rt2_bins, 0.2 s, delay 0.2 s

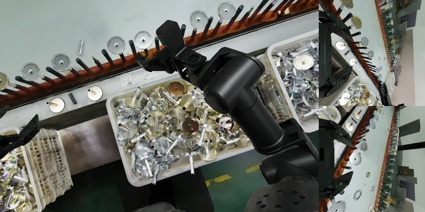R 489 -164 212, 74 35 -57, 43 -90 0, 95. L 393 254 236, 65 -51 -56, -58 -81 6, 95. Camera 200 -118 827, 11 -3 -99, -31 -95 -1

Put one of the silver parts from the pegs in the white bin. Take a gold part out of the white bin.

0 128 128 128 128 128 128 0 89 78 115 115 146 117 0
